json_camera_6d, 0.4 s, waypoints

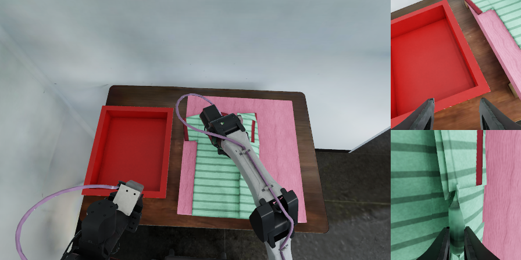R 158 60 853, 47 20 86, 88 -13 -45, 12. L -176 185 695, 19 -39 90, 92 38 -3, 39. Camera 951, 0 -43 -90
{"right": {"position": [0.158, 0.060, 0.853], "rotation": [-0.027, -0.971, 0.236, 0.883, -0.134, -0.450], "gripper": 0.012}, "left": {"position": [-0.176, 0.185, 0.695], "rotation": [0.335, -0.838, -0.430, 0.923, 0.384, -0.031], "gripper": 0.039}}

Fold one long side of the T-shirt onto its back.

{"right": {"position": [0.160, 0.060, 0.849], "rotation": [-0.043, -0.971, 0.234, 0.859, -0.156, -0.488], "gripper": 0.000}, "left": {"position": [-0.176, 0.185, 0.695], "rotation": [0.335, -0.838, -0.431, 0.923, 0.384, -0.031], "gripper": 0.040}}
